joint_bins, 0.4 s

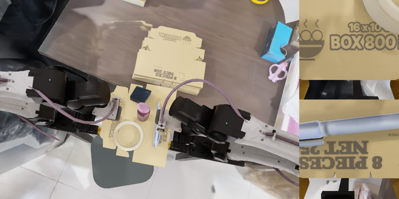R joints 77 50 40 -59 -4 -13, 29 -126 117, 0 35 -94, 100 1 0, 94. L joints -79 54 42 -58 3 10, 31 114 122, 2 -35 -94, -100 -1 -2, 94. Camera -113 -23 867, 28 -1 -96, 19 -98 6

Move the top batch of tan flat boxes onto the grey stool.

209 141 133 133 178 205 255 46 136 126 128 76 47 255
